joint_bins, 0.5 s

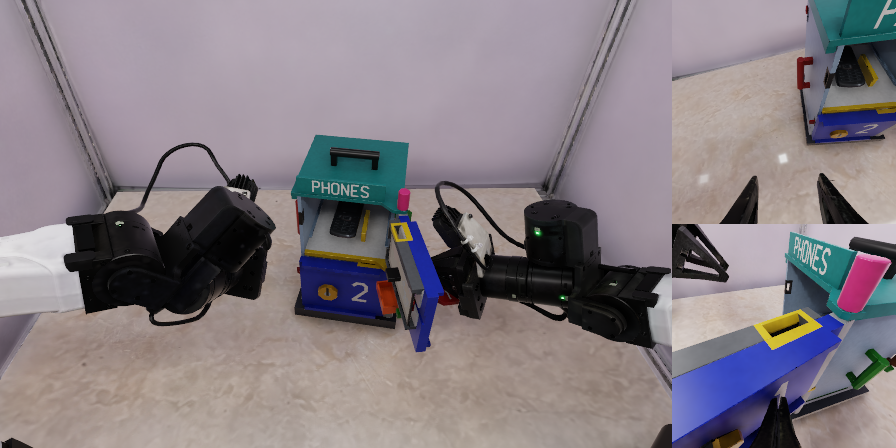R joints 40 66 36 10 -18 -13, 255 -118 213, 47 81 -33, 88 -47 10, 0. L joints -62 79 67 -37 -41 -32, 264 138 237, 81 -12 -58, -21 -97 -8, 45. Camera -174 19 664, 76 -2 -65, -2 -100 0

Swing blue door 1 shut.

164 149 140 139 193 144 0 128 127 128 128 128 128 126
